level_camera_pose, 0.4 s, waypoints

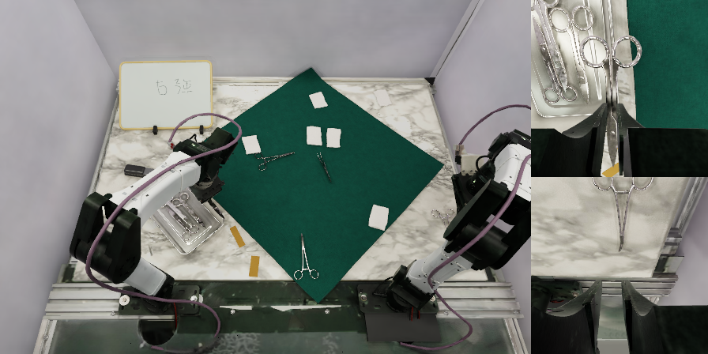R 523 836 361, -1 100 -2, 100 1 3, 22. L -154 855 428, -26 92 30, 78 1 63, 12. Camera 946, 1 87 49, 100 -1 0
R631709340499600498600501503022 L461714357474592530578501563012

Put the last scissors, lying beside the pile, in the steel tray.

L448725357462589526559502580000
